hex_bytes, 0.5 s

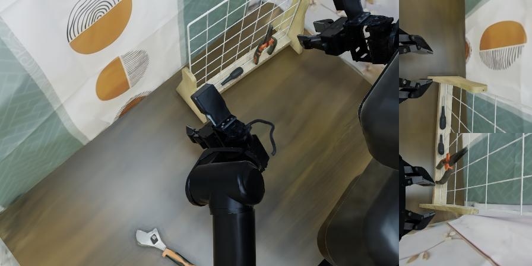R 285 812 542, -47 69 55, 76 1 65, 53. L 3 820 298, -43 74 51, 76 0 65, 51. Camera 944, 0 95 32, 100 0 0

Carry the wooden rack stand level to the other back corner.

81089583B7C57D68418728CB91486C7D885C84386A
